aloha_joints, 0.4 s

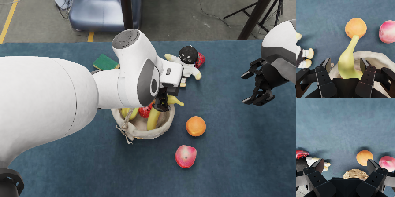R joints 2 -6 -20 -141 23 128 18, 444 -334 203, 4 34 -94, -99 12 0, 85. L joints -8 9 -26 -135 -31 149 53, 430 -88 154, -5 -37 -93, -97 25 -5, 59. Camera 118 -26 857, 41 2 -91, 1 -100 -1
[-0.135, 0.158, -0.453, -2.350, -0.547, 2.598, 0.924, 0.70, 0.028, -0.110, -0.351, -2.456, 0.397, 2.242, 0.317, 1.00]

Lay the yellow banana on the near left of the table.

[-0.135, 0.156, -0.456, -2.367, -0.552, 2.621, 0.930, 0.70, 0.028, -0.110, -0.351, -2.456, 0.397, 2.242, 0.317, 1.00]
